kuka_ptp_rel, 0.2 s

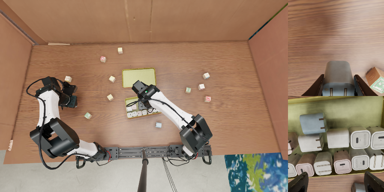R joints 41 105 80 -67 0 38, 258 -31 97, 2 1 -100, 5 -100 -1, 64. L joints 29 102 75 -61 -1 36, 289 414 90, 3 3 -100, -14 -99 -3, 29. Camera 65 1 932, 29 -1 -96, -4 -100 0

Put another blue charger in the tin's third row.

R: PTP_REL {A1 0.09, A2 -3.56, A3 -3.64, A4 -0.12, A5 -0.10, A6 1.44}
R: GRIP(63.5)
L: PTP_REL {A1 -3.01, A2 -1.17, A3 -1.16, A4 -0.27, A5 -0.15, A6 -3.91}
L: GRIP(19.0)
